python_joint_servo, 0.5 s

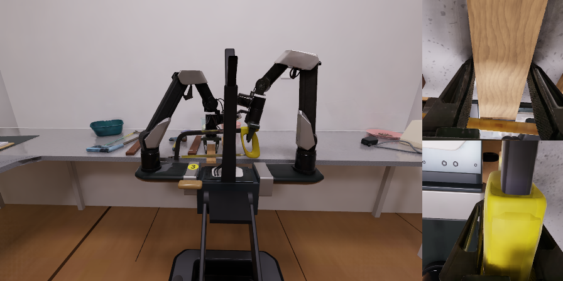R joints 64 94 -47 30 0 -27, 98 -105 113, -2 20 -98, 100 2 -1, 25. L joints -54 122 -63 29 2 -57, 178 73 16, -7 -1 -100, 4 -100 1, 45. Camera -787 40 389, 95 3 -31, 4 -100 0
right.servo_j([1.116, 1.636, -0.822, 0.528, 0.001, -0.466])
right.gripper.move(0.025)
left.servo_j([-0.947, 2.123, -1.095, 0.514, 0.039, -0.994])
left.gripper.move(0.045)

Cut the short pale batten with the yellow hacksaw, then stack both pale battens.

right.servo_j([1.214, 1.796, -1.013, 0.545, -0.013, -0.383])
right.gripper.move(0.018)
left.servo_j([-0.947, 2.123, -1.095, 0.514, 0.039, -0.993])
left.gripper.move(0.000)
